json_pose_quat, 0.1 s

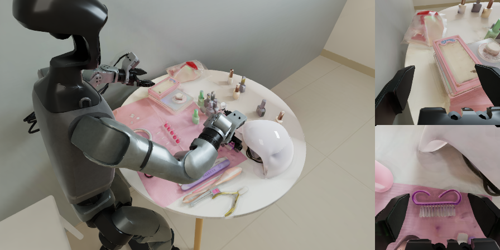R 375 -158 15, 52 -1 -85, 1 -100 1, 79. L 307 248 84, 89 -16 -42, -17 -98 1, 81. Camera -37 -431 626, 42 52 -74, 78 -63 0
{"right": {"position": [0.375, -0.158, 0.015], "rotation": [0.006, 0.963, 0.004, 0.270], "gripper": 0.079}, "left": {"position": [0.307, 0.248, 0.084], "rotation": [0.052, 0.839, -0.070, 0.537], "gripper": 0.081}}

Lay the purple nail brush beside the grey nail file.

{"right": {"position": [0.374, -0.156, 0.013], "rotation": [0.003, 0.963, 0.005, 0.268]}, "left": {"position": [0.307, 0.249, 0.084], "rotation": [0.052, 0.839, -0.070, 0.538], "gripper": 0.082}}
